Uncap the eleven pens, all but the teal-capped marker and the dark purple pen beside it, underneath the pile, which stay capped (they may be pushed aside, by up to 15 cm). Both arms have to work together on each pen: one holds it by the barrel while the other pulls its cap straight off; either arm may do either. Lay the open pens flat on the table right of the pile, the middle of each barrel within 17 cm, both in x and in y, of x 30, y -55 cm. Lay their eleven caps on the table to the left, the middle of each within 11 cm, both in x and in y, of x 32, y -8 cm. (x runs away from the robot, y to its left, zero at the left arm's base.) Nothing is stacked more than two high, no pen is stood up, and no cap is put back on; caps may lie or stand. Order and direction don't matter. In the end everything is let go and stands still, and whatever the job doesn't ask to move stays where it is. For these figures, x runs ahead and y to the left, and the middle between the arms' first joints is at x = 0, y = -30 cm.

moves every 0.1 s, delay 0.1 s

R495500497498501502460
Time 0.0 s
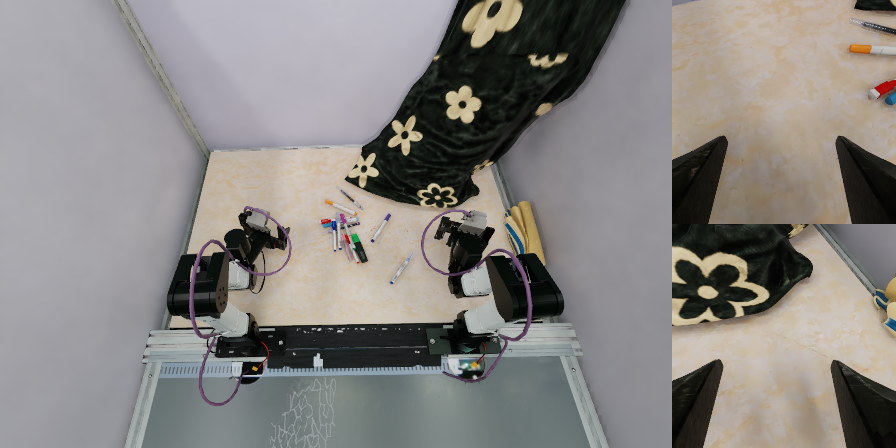C560 R592724377532516593595499468096 L444727380533524591594503465096

R490500494496502503460
R476498486490504508460
R465495480486507512478
R452496471478512517483
R448503462470516519493
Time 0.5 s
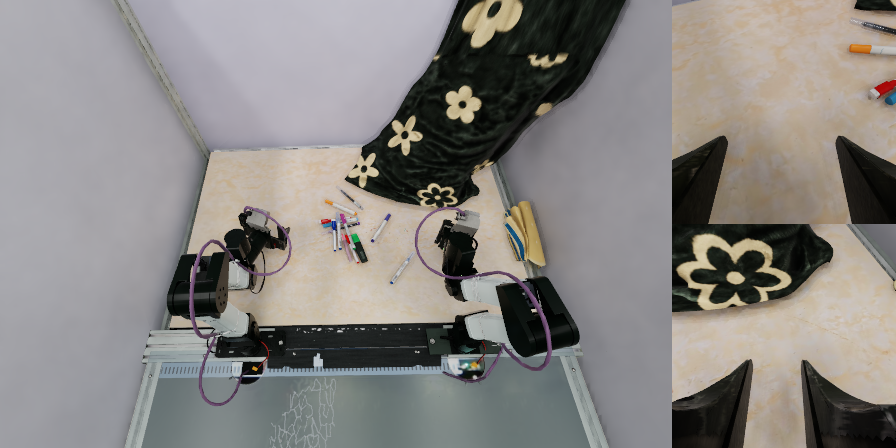C560 R581722374528525593595505470040 L444727380533524591594503465096

R447516450462519519500
R444521439456521519500
R441517434456522520500
R437512431456523520500
R446517434460523518500
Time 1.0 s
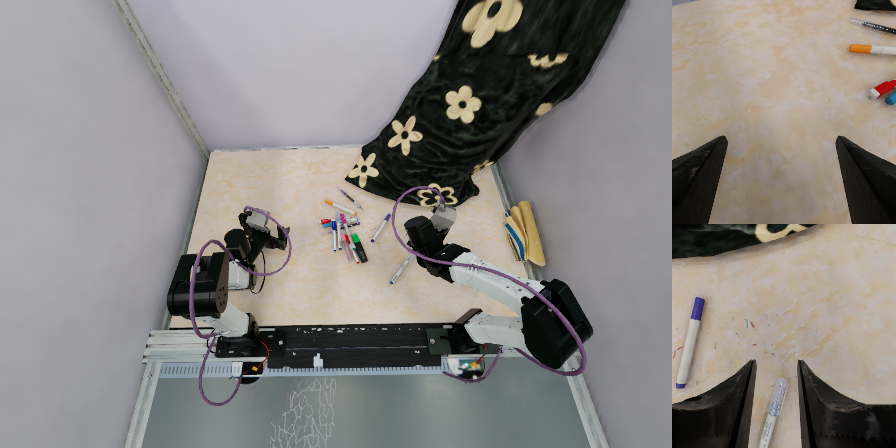C560 R556722365523560576590516460036 L444727380533524591594503465096

R456526438464521515500
R481530451474518509500
R498527467483514504500
R503513483492509502500
R503506491496505500500
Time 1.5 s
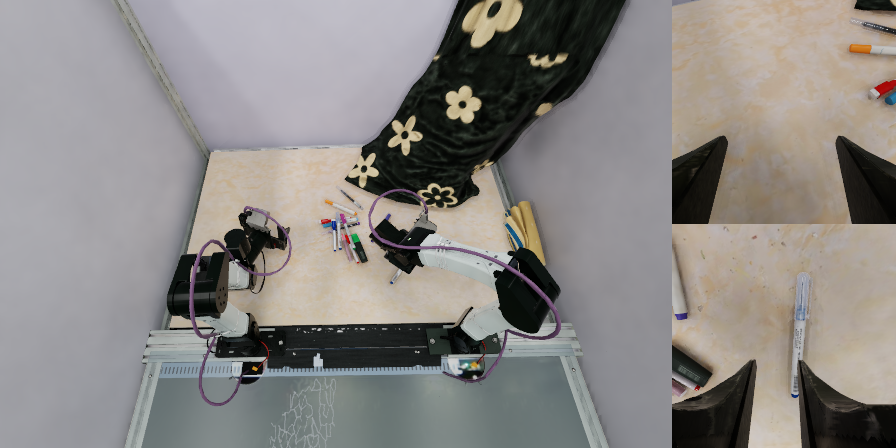C560 R541730350522585548579513440036 L444727380533524591594503465096

R505504492497503498500
R506504493497502497500
R507503493497501497500
R507503493497500496500
R507503494497500496500
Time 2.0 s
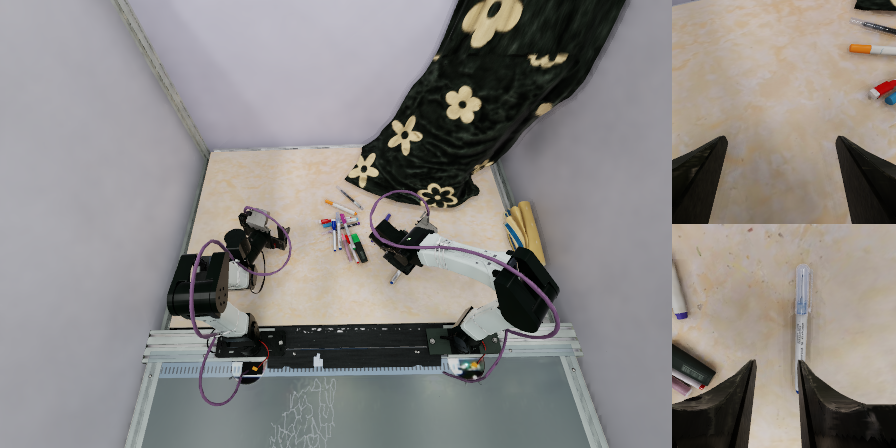C560 R541731349521586546577515437036 L444727380533524591594503465096

R507503494498500496500
R507503494498500496500
R507503494498500496500
R508503494498500496500
R508503494498500496500
R507503494498500496500
R506502495498500496500
R506501496498500497500
R505501496498500497500
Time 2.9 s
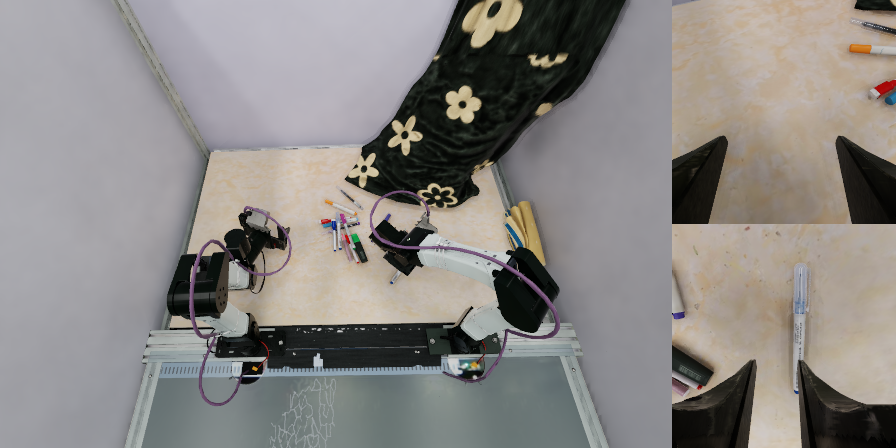C560 R541731349522586546577514437036 L444727380533524591594503465096

R505501496499500497500
R505501496499500497500
R505501496499500497500
R505501496499500497500
R505501496499500497500
R505501497499500497500
R504501498
R503500500
R503500501
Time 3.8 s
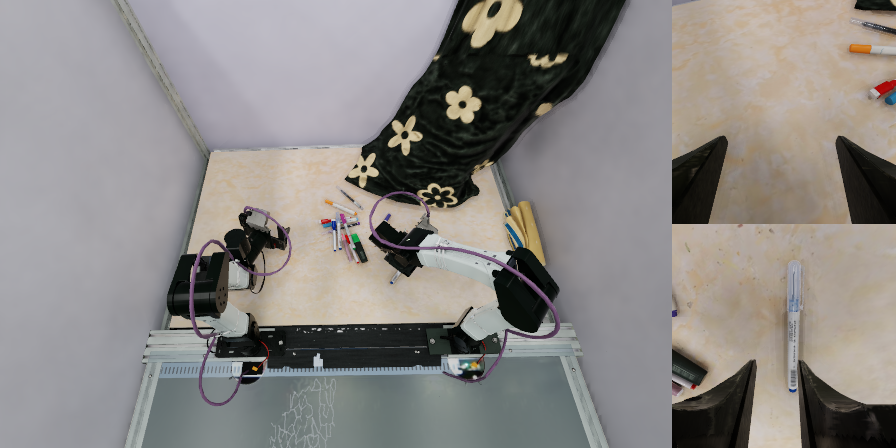C560 R542731348523587544577512437036 L444727380533524591594503465096

R502500501
R502500501
R502503500499500498500
R501506499
R501507499498500498500
R501508499498500497500
R501508499498500497500
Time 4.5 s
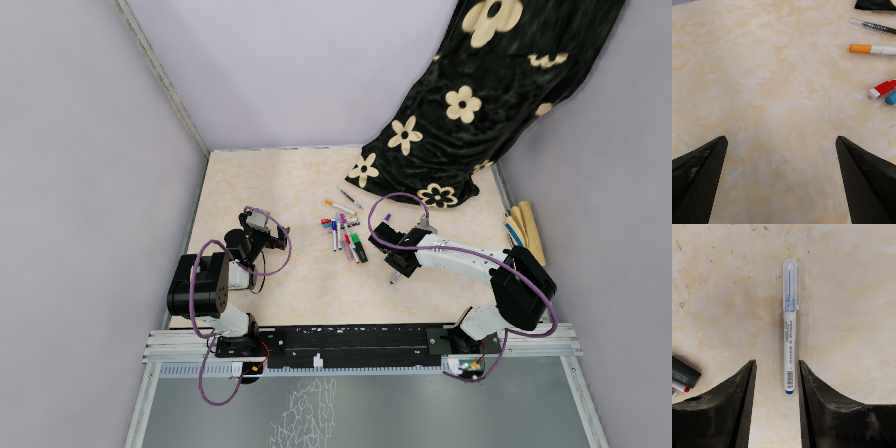C560 R542733347524587543577509437036 L444727380533524591594503465096

R501508499498500497500
R502507499498500497500
R502507499498500497500
R502507500498500498500
R502508499498500497500
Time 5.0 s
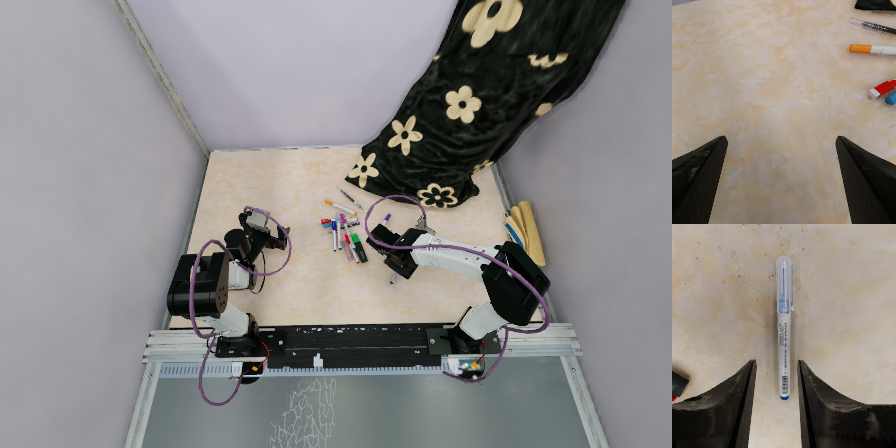C560 R543736346528587540578504437036 L444727380533524591594503465096

R502508499497500497500
R502508499498500497500
R502508499498500497500
R502507499498500497500
R502507499498500498500
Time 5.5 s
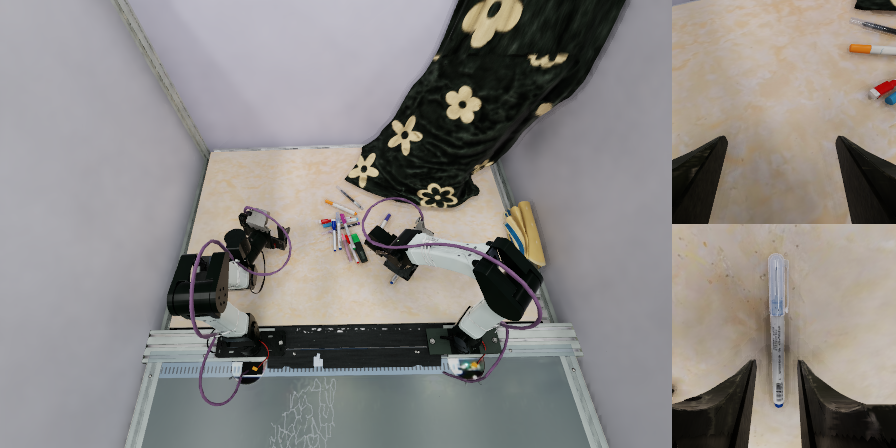C560 R543739346530588537578500437036 L444727380533524591594503465096

R502507499498500497500
R503508499498500497500
R502507499498500497500
R503508499498500497500
R500500500500500500500
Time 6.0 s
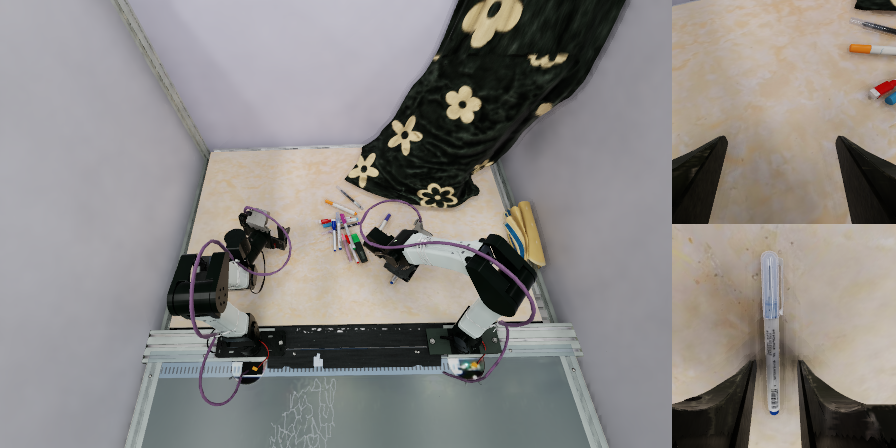C560 R544741345533588535578496437036 L444727380533524591594503465096

hold
R500499500
R500498500
R500497500
R500497500
R500498500500500500464
R500498500500500500464
R500498500500500500478 L503499500498499498486
R500498500500500500491 L506498501497499495486
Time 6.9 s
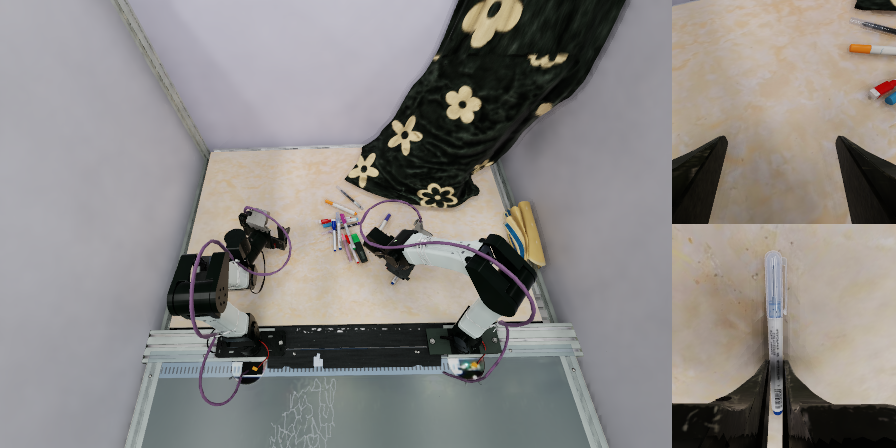C560 R544741345533588535578496437010 L444727380533524591594503465092

R500477500500500500491 L512494502493498489490
R500456500500500500491 L519488503491497484500
R494436504500494502491 L528481506488496477500
R487425508502489506491 L533474511485494472500
R481443508500478508491 L535474513482492469500
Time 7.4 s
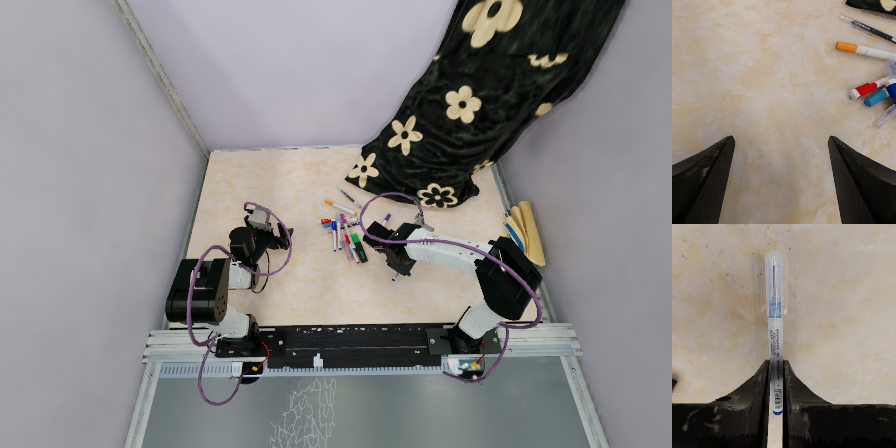C560 R543731346532588536578497438010 L449727379535530589594485468082

R478465507498469508491 L536476511479491467500
R473483508496462508491 L536479508477490465500
R466487514498459510491 L536479507477490465500
R459484520500457514491 L536477508477490464500
R457481524502457517491 L537474509478490464500
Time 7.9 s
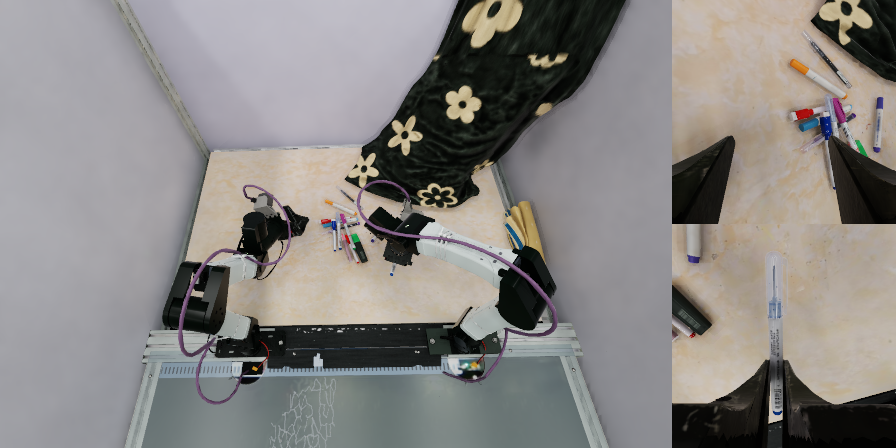C560 R534721346509592538596502473010 L464722382541539583580442487082

R455478526503456519491 L538472510478490464500
R452476527504456520491 L539474509477490464500
R450476528504455520491 L540477508477491464500
R450478527504455519491 L540478508476491464500
R451480526504455519491 L543481499480492469500
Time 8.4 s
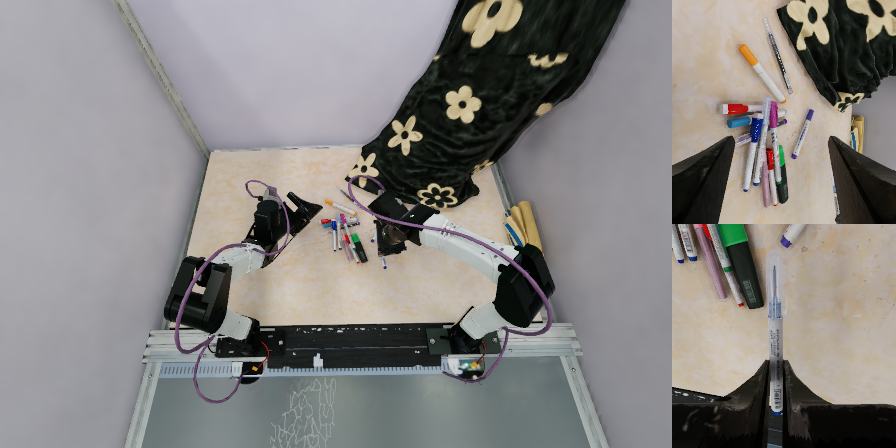C560 R522717350477592530597519518010 L478715384549542576550415514082

R453479524505455520491 L546482491484493474500
R457479523505459520491 L542485484491494482500
R461478521505463519491 L535488483495495488500
R468480518506470516491 L526491484499495493500
R475482514505476514491 L521494483501495496500
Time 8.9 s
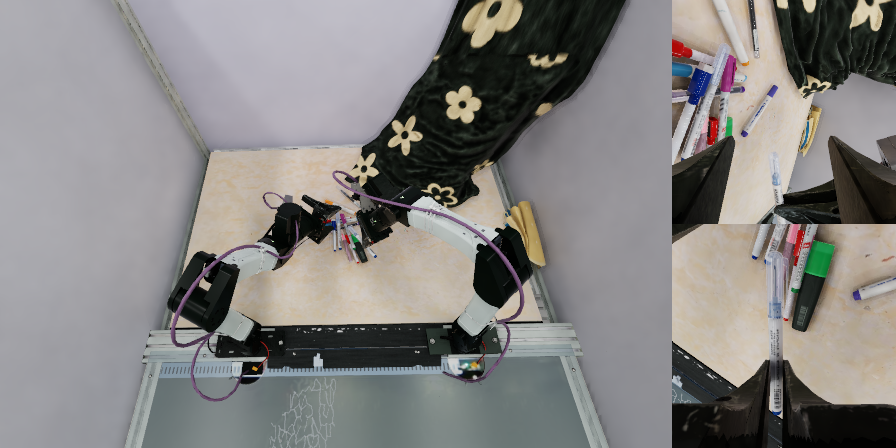C560 R510715355454588513577533554010 L494714377555543572532410529082

R483484509504484511491 L517493485502496497480
R488486508504490509491 L514489489504496497480
R491487509504494508491 L507485497505496496486
R492487509504495507491 L502484501505496496500
R492488510504496507491 L500485503504497496500
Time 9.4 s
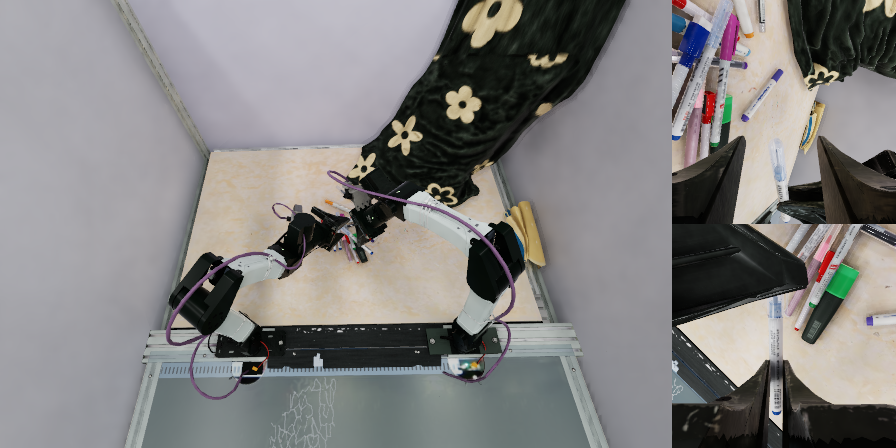C560 R508714354449586508570535562010 L500717372554545572532411532063

R492488510504496507491 L501484503504498496500
R492488510504497507491 L501484502505499496500
R492488510504497507491 L502485502505499497500
R492488511504497507491 L502484502505499497500
R492488510504497507491 L502485501504499497500
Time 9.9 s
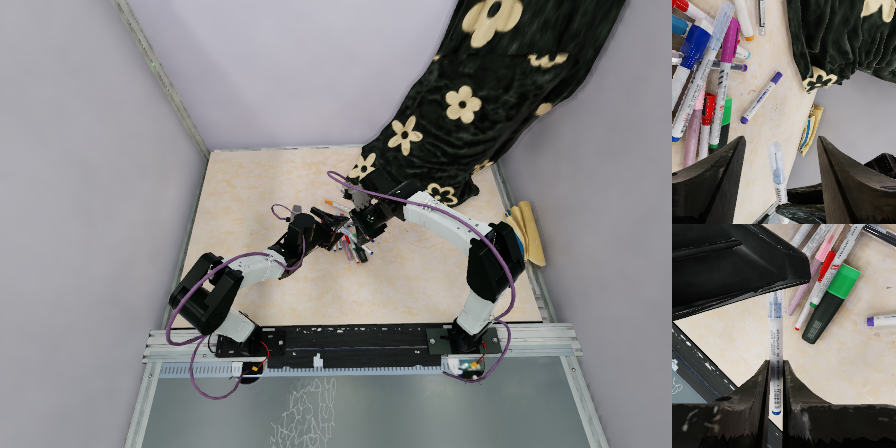C560 R508714354449586508569536563010 L499717372552544573531411532063

R492488510504497507491 L502485501504499497500
R492488511504497507491 L502485501504500497500
R492488511504497507491 L502485501504500497500
R492488511504497507491 L503485500504500497500
R492488511504497507491 L503485500504500497500
R492488511504497507491 L502485500504500497500
R492488510504498506491 L503485500504500497500
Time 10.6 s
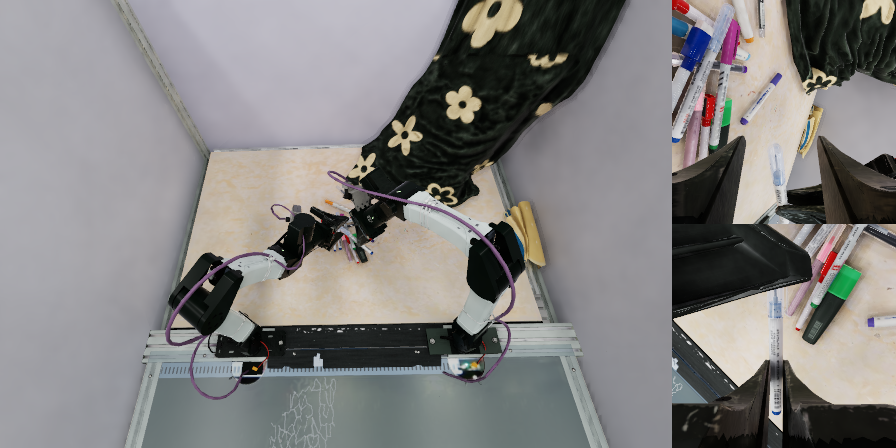C560 R508713355447585507568537564010 L499717372552544573531411532063

R493491509503498505491 L502486500504500497500
R494495505502499503491 L502486500504500497500
R497498503 L502486500504500497500
R497499503 L503486500504500497500
R497499503 L503486500504500497500
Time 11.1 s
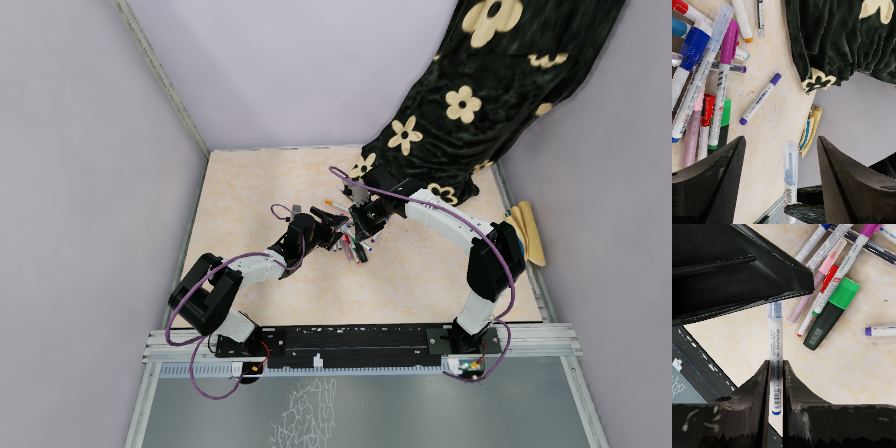C560 R507711356445583508566538565010 L499716372552544573531410532063

R498499503 L502488501504500497500
R497499503 L502490501503500497500
R497498503 L502491501503500498500
R498499503 L502492500502500498500
R498498503 L501492500502500498500
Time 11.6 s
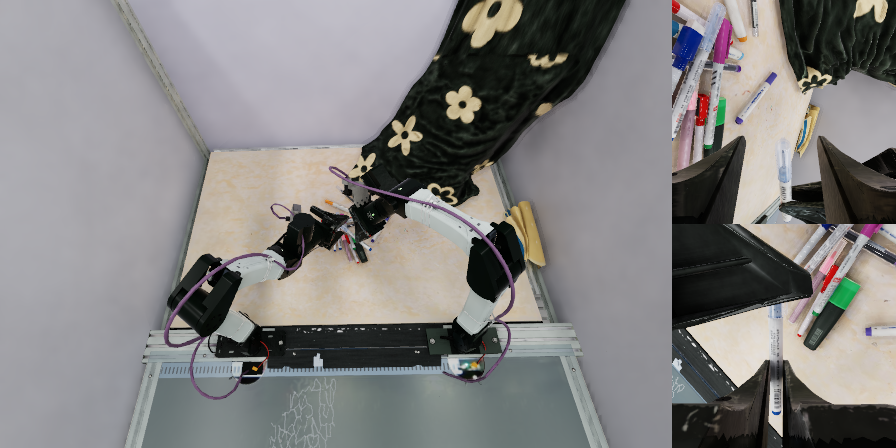C560 R507711356445583508566538565010 L499715372553543573530410530063

R499498501 L502491499502500498460
R500497500500500500491 L503491497502500498460
R500497500 L503491497502500498460
R500497500 L503491498502500498476
R504498495 L497493503502499499480
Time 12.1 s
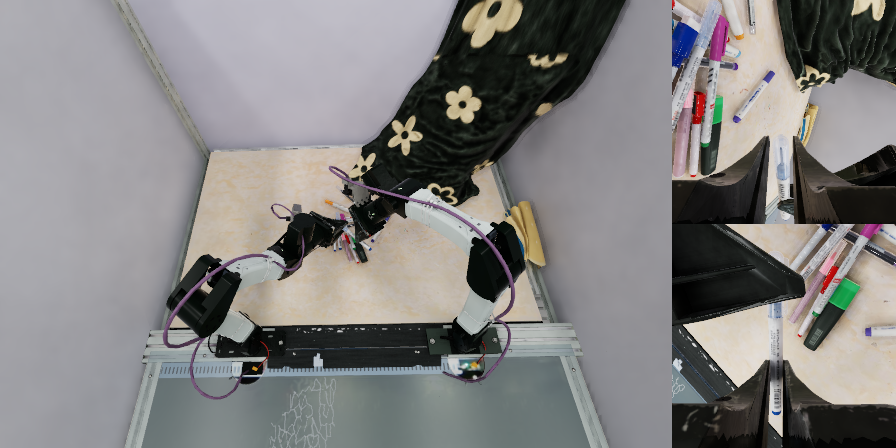C560 R507711356444583508566538565010 L500714372553542574530409530016

R509499491 L492495508502500499489
R517499483 L484495516502500499489
R524499475 L478495523502500499489
R533499467 L471495530
R540500461497500496491 L464497538502496501490
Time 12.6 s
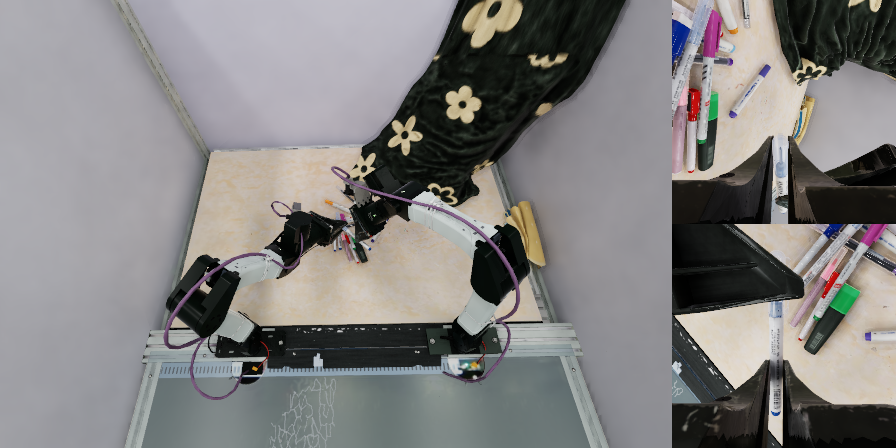C560 R507710356441580512564538567011 L500713372559540570528408528011

R558508465495502492491 L449503545500492508490
R561511483499505492491 L455502535499499512490
R570517504503508491491 L459501518496506521490
R577522514505509489491 L455505507492508529490
R581523520506509487491 L447512498488509536490
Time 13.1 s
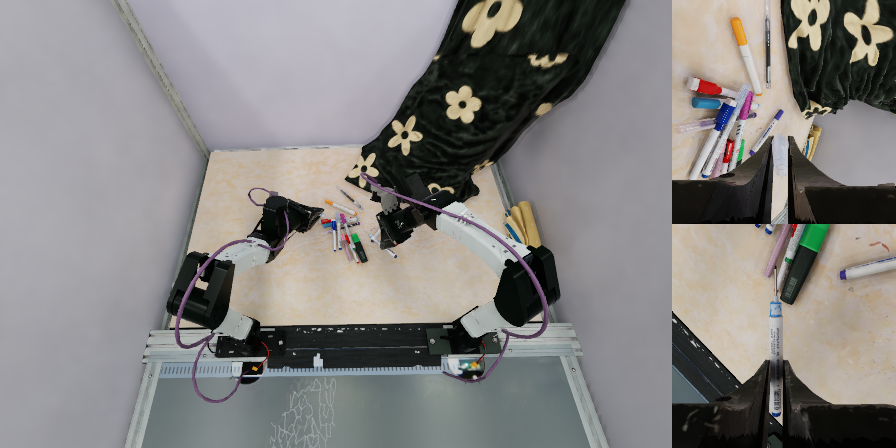C560 R530712352447584516572534561010 L477716386545551574538415536011

R582523523508508486491 L442515492486509540490
R582523523508507486491 L439516489485509542490
R581523522508507486491 L435518488484508544490
R581522524509507486491 L432520488483507545490
R579524526509507485491 L429523488482507545490
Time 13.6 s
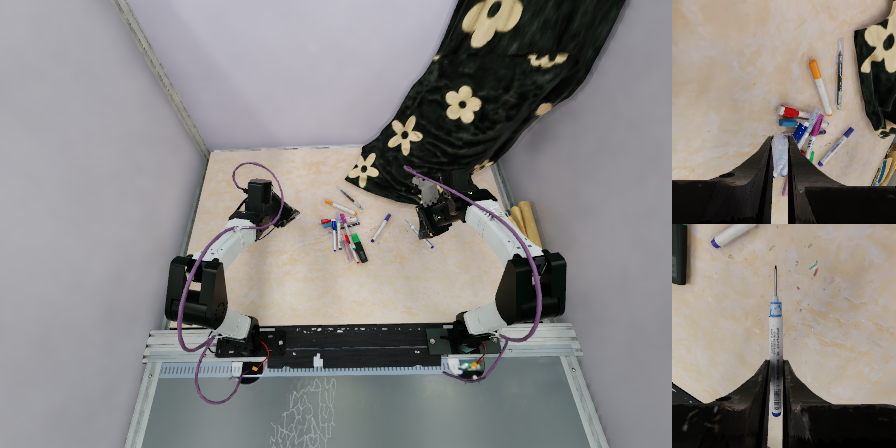C560 R562718365462587531584519550010 L456719385520576562573446543011

R575530526508506486491 L427526488481506545490
R572536525506506486491 L426526489481506545490
R552544517504504489491 L441532492485505537490
R535549511503502491491 L455539495489504528490
R516544504502500494491 L472535498493503518490
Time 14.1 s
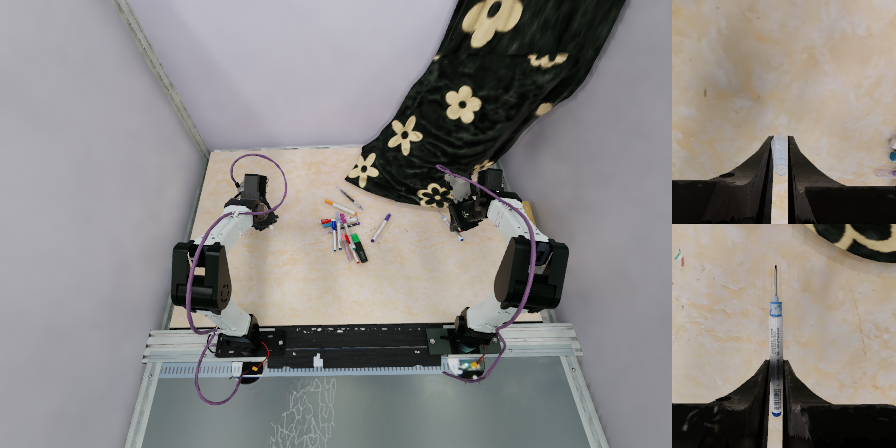C560 R585728374475588541590506542010 L436730382488588545589489545011

R508536502502499495491 L481532499497502511490
R505525503503500496491 L488525501499501507490
R505521502503500496491 L491519503501500505490
R504521500501501497491 L493516504501500504490
R503522497 L494516503
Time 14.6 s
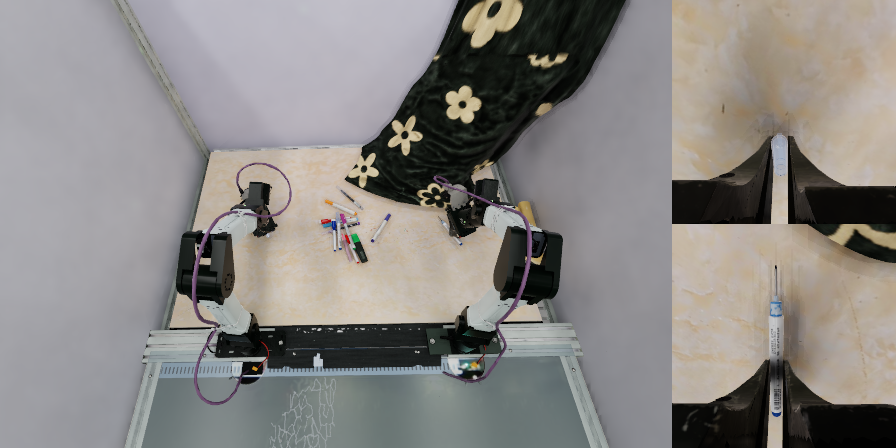C560 R587738376477587543590503544010 L432741381480589542590500543011

R503518495 L494513501
R503514494 L494509501
R503510494 L495509498498500502490
R502510493498501498491 L495509497497500502490
R502511491497501498491 L494509496497500502490
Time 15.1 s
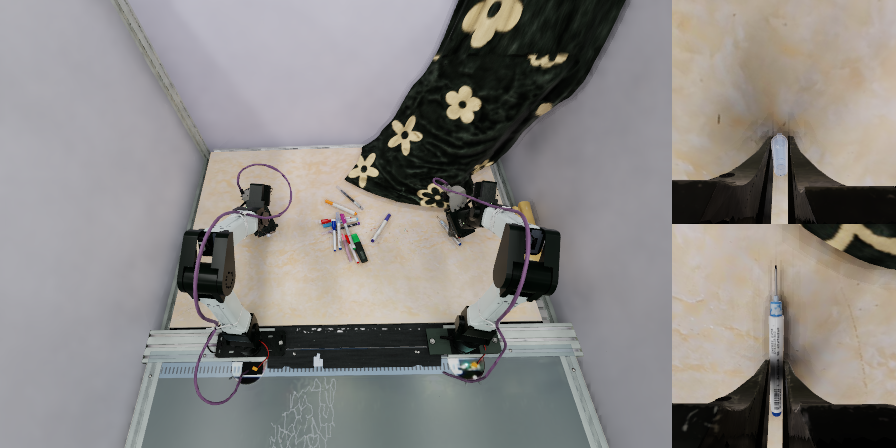C560 R587741377477587544590502544011 L432742382479587544590499543011

R502511491497501498491 L494509496497500502490
R502511491497501498491 L495509496497500502490
R502511491497501498491 L495509495497500502490
R502510491497501498491 L495509495496500502490
R502510491497501498491 L495509495496500502490
R502510491497501498491 L495509495496500502490
R502510491497501498490 L495509495496500502490
R502509491497501498491 L495509495496500502490
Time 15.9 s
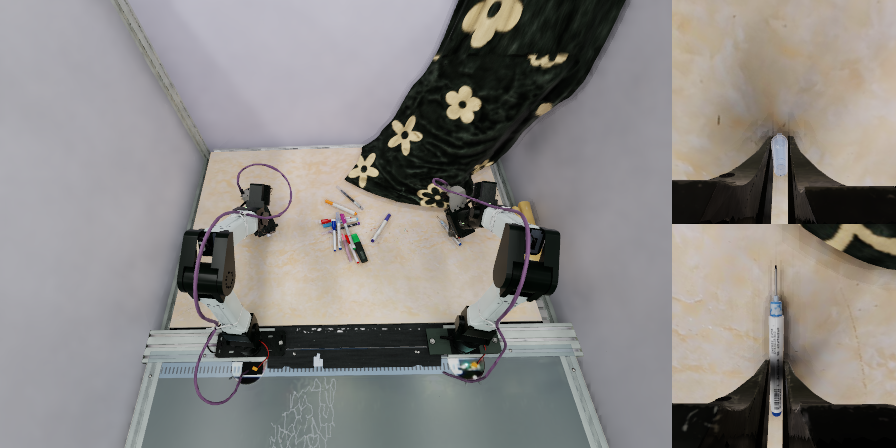C560 R587741377477587545590501544011 L432742382479587545590499543011

R501509491497501499491 L495509495496500502490
R501509491497501499491 L495509495497500502490
R501503495498501499514 L495509495497500502514
R500497500500500500514 L495509495496500502514
R500497500500500500513 L496509494496499501513
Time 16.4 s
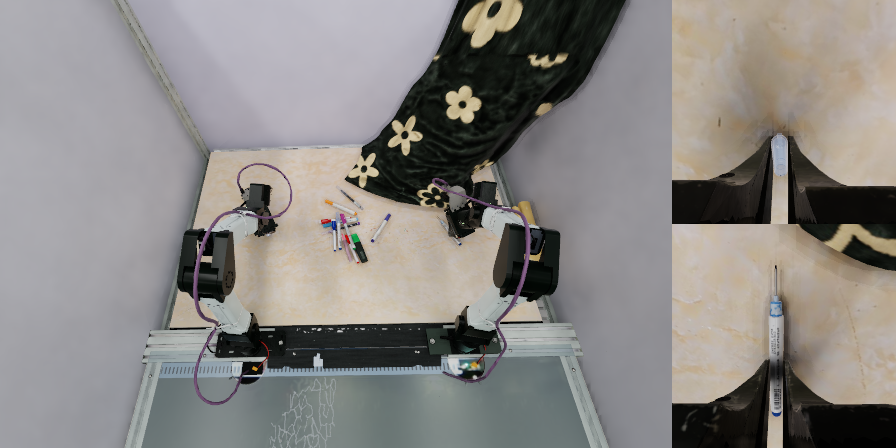C560 R587741377477587545590501544017 L431742383479587546591499543017

R500497499 L496509491495499501500
R500476499 L496509491495499501500
R500455500 L496509491495499501500
R488438502501506500500 L496509491495499501500
R477428504502512501500 L496509491495499501500
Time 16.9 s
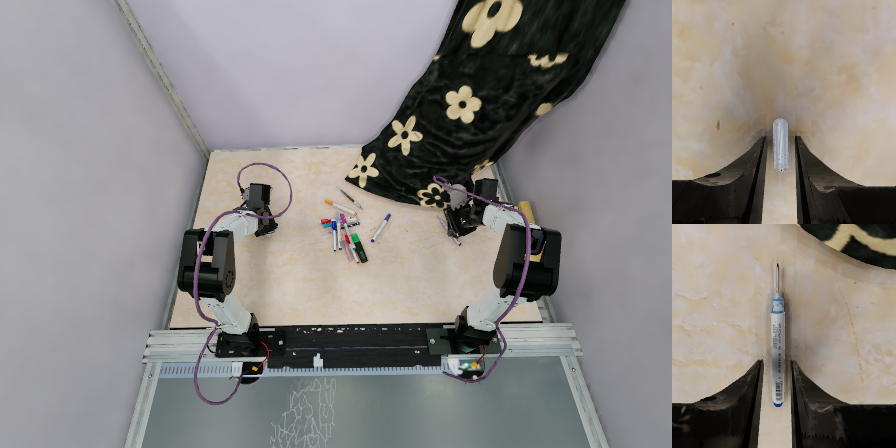C560 R588734378477587544590501544023 L431742383479586546591499542024

R454450502501524503524 L496509491495499501500
R435476500498533505524 L496509491495499501500
R428498500497542506516 L496509491495499501500
R431504504498549506500 L496509491495499501500
R436505511501554506500 L496509491495499501500
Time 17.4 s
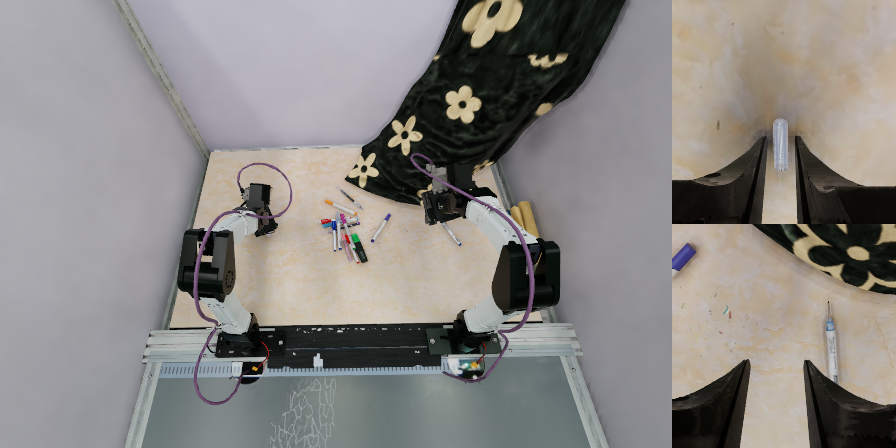C560 R565722380484586549597503525047 L431742383479586546591499542024

R439504517503556505500 L496509491495499501500
R438500521506556505500 L496509491495499501500
R439498519506556504500 L496509491495499501500
R453511512503549500500 L496509491495499501500
R468525506499543496500 L496509491495499501500
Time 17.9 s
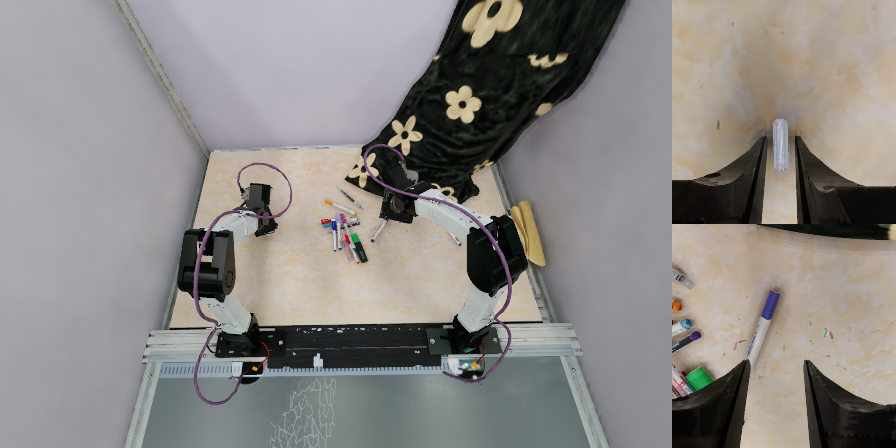C560 R535725385505586550596510474047 L431742383479586546591499542024

R492532498497532493500 L496509491495499501500
R506531494496522491500 L496509491495499501500
R512519493498514491500 L496509491495499501500
R510510497500509492500 L496509491495499501500
R508507498500506493500 L496509491495499501500
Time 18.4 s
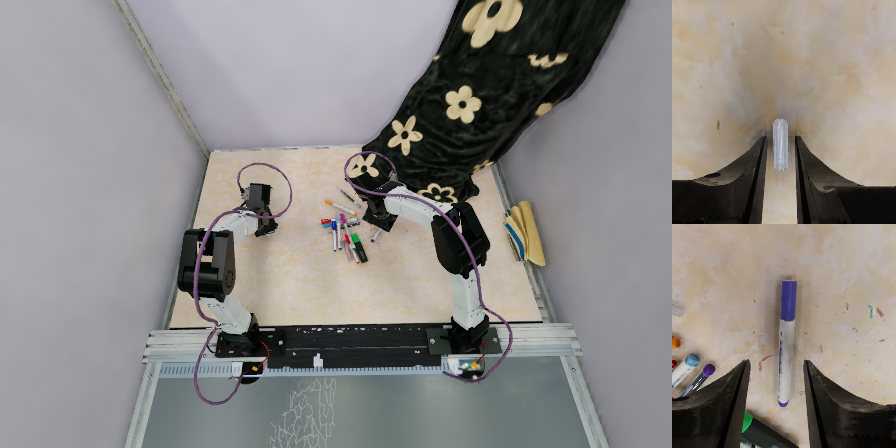C560 R529738385522589539585502448047 L431742383479586546591499542024

R507508499500504493500 L496509491495499501500
R507509498500503493500 L496509491495499501500
R507510497500503493500 L496509491495499501500
R507509498500503493500 L496509491495499501500
R507509498500502493500 L496509491495499501500
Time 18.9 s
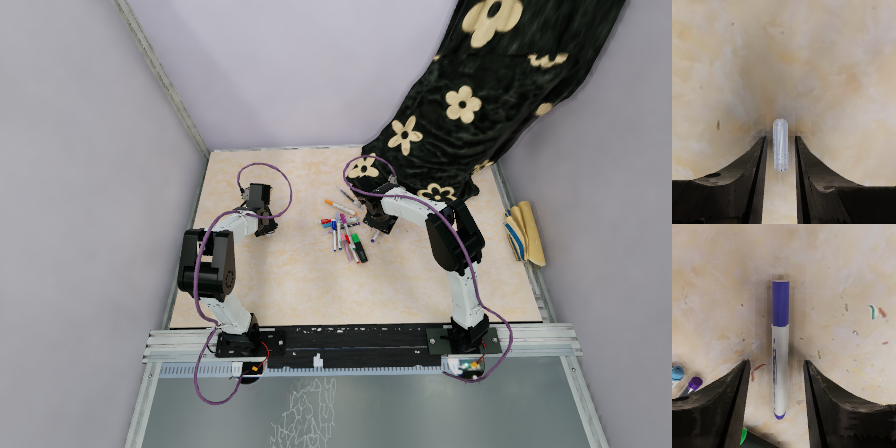C560 R529742385525590537584499446047 L431742383479586546591499542024

R507509497500502493500 L496509491495499501500
R507509497499502493500 L496509491495499501500
R507509497499502493500 L496509491495499501500
R507509496499502493500 L496509491495499501500
R507509496500502493500 L496509491495499501500
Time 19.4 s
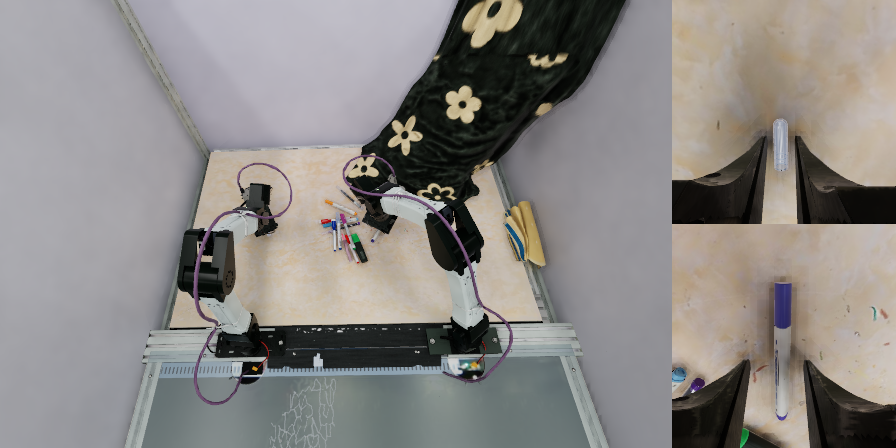C560 R529742385525590537584499446047 L431742383479586546591499542024

R508509495500502493500 L496509491495499501500
R508509495500502493500 L496509491495499501500
R508509495500502493500 L496509491495499501500
R504504497500501497460 L498486496498500501500
R500498500500500500460 L500463500500500500500
R501498499499500500466 L504445500501500498500
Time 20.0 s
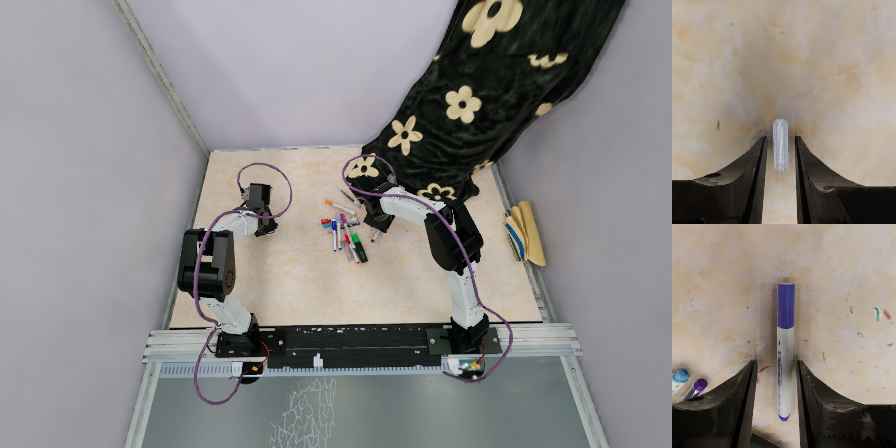C560 R529742386525589537584499446012 L431742382479587544591500542024

R501498498499500500489 L508428503503500495500
R501476498499500500489 L525428506509499485540
R500453498499500500489 L541441502511498476540
R496435495499493502490 L554461497511498469540
R493424492500487504490 L562471496511498464519
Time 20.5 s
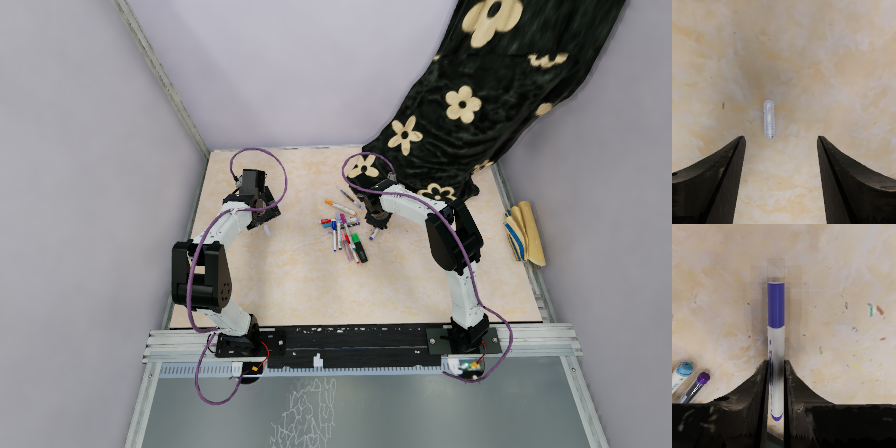C560 R528737386525590536584499446012 L435725384487586549589489543065

R489439480499476507490 L568475497512499462514
R484452473499467509490 L569475499513498460505
R478466470499460511490 L570471504515498460500
R474477469499456512490 L570467507517497459500
R470482473500455513490 L570463508518497459500
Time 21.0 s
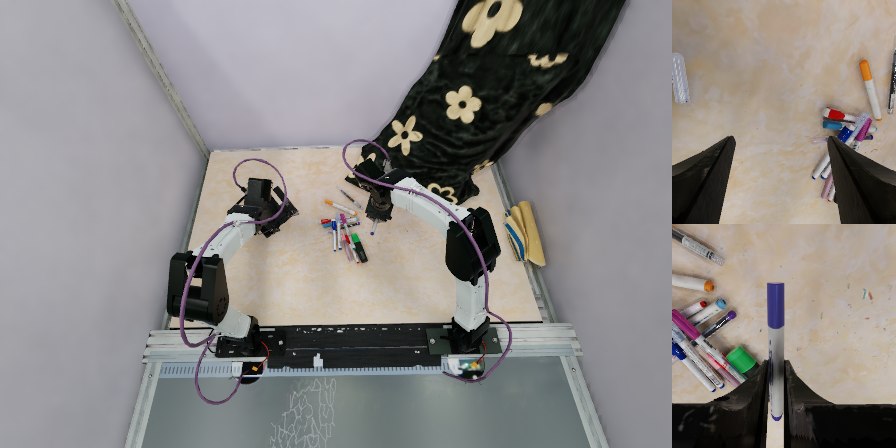C560 R523721379503593538597507476012 L457723382519580557575451545081

R468481475501455515490 L569460509518497458500
R467478475502454516490 L569457509519497458500
R466475475502454518490 L569454509519498457500
R466475474503454518490 L566456501518498463500
R467476472502454518490 L562459495516499468500
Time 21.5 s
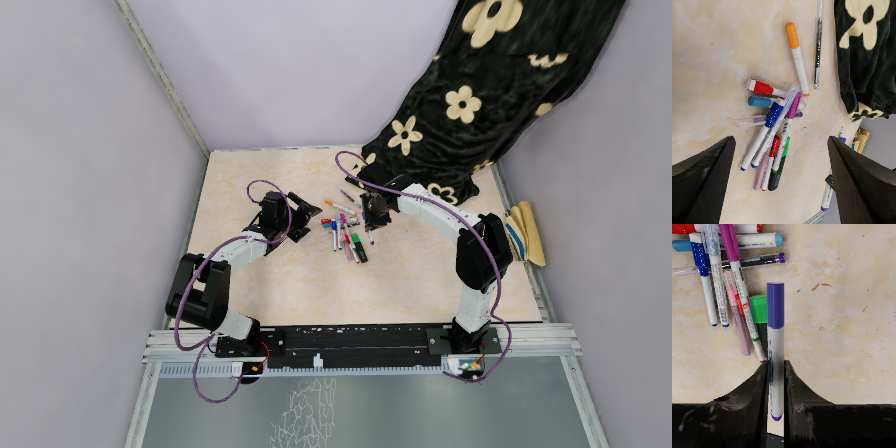C560 R515719370475592528596520520012 L477721381541561567550423540081

R470477472502457517490 L552466489513499476500
R472477473502460516490 L541473487510498483500
R477478478503468514490 L531477488508497488500
R481479483503475512490 L526480487506497491500
R486481488502484509490 L521482489505497493480
